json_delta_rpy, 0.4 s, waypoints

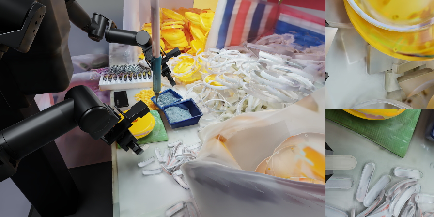R 243 -210 57, 41 16 -90, 38 -92 0, 19. L 511 269 62, 50 1 -87, 1 -100 0, 58. Camera 226 -718 613, 18 79 -59, 97 -23 -1

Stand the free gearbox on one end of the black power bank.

{"right": {"position": {"x": 15.3, "y": -143.0, "z": -0.4}, "rotation": {"roll": 0.0, "pitch": 0.2, "yaw": -21.4}, "grip": 0.07}, "left": {"position": {"x": -143.1, "y": -25.5, "z": 24.2}, "rotation": {"roll": -0.3, "pitch": 0.0, "yaw": -8.2}, "grip": 0.40}}
